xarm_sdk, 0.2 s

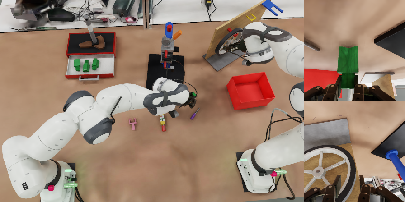R 607 -440 220, 49 42 -76, -47 86 18, 39. L 391 -242 72, 44 -70 -56, 85 52 1, 25. Camera -164 24 1267, 41 -2 -91, -6 -100 -1
right.set_servo_cartesian([606.6, -439.8, 219.5, 166.8, 38.9, -159.9])
right.set_gripper_position(374)
left.set_servo_cartesian([391.3, -241.8, 72.5, 178.6, 55.7, 120.2])
left.set_gripper_position(239)

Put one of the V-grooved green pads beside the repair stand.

right.set_servo_cartesian([606.6, -439.8, 219.7, 166.7, 38.8, -160.0])
right.set_gripper_position(367)
left.set_servo_cartesian([394.2, -240.6, 66.0, 178.8, 55.8, 120.4])
left.set_gripper_position(0)
